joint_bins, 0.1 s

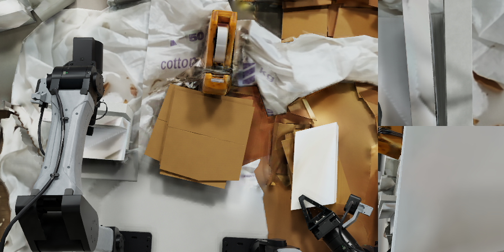R joints -87 103 40 -82 -51 -78, 136 -283 94, 75 55 -37, -10 -46 -88, 39. L joints 4 102 83 -69 -21 -82, 329 274 140, 1 37 -93, 100 -6 -1, 96. Camera 148 2 983, 17 1 -98, 5 -100 0

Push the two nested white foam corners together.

128 128 128 128 128 128 101 128 128 128 128 128 129 250
